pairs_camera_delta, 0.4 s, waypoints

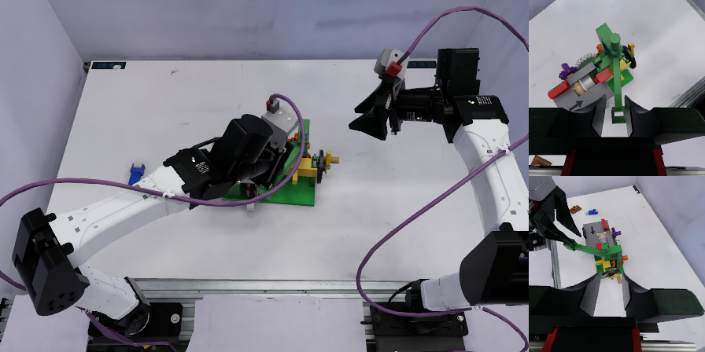R 185 -120 813, -87 -12 47, 36 -82 45, 38. L 22 -26 850, 53 -24 82, 76 56 -33, 33. Camera 955, -2 -48 -88

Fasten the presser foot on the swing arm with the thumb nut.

R: position x=+0 y=+0 z=+0 rotation rx=-0.1 ry=+0.1 rz=+0.1 grip=+1 | L: position x=-81 y=-46 z=+19 rotation rx=-5.6 ry=-9.2 rz=-15.1 grip=+1
